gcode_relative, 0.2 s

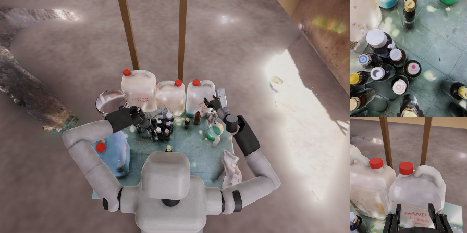R 608 -215 336, 88 32 -35, 34 -94 0, 49. L 459 131 168, 15 -22 -96, -83 -56 0, 32. Camera -166 -13 1310, 55 0 -84, 2 -100 1

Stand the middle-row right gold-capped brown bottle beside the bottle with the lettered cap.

T1 G91 G1 X0.0 Y0.0 Z0.0 A0.0 B0.0 C0.0 S49.6
T2 G91 G1 X-14.0 Y-34.6 Z-29.5 A-0.1 B-0.2 C0.8 S0.0
